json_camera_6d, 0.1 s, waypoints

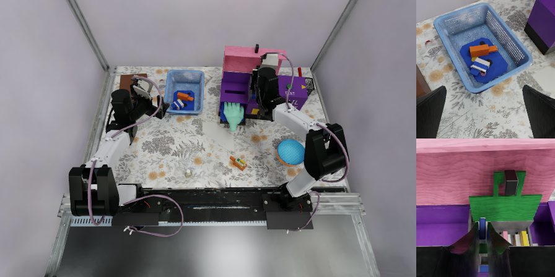R 212 -265 947, 8 -76 64, 100 10 0, 7. L -204 -158 911, 48 -63 61, 87 43 -24, 92. Camera 940, 2 -47 -88
{"right": {"position": [0.212, -0.265, 0.947], "rotation": [0.062, -0.638, -0.768, 0.995, 0.099, -0.002], "gripper": 0.007}, "left": {"position": [-0.204, -0.158, 0.911], "rotation": [0.115, -0.650, -0.751, 0.870, 0.431, -0.239], "gripper": 0.092}}

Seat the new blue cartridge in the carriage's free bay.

{"right": {"position": [0.214, -0.252, 0.962], "rotation": [0.045, -0.667, -0.744, 0.996, 0.090, -0.021], "gripper": 0.000}, "left": {"position": [-0.204, -0.146, 0.900], "rotation": [0.136, -0.615, -0.777, 0.838, 0.490, -0.241], "gripper": 0.092}}
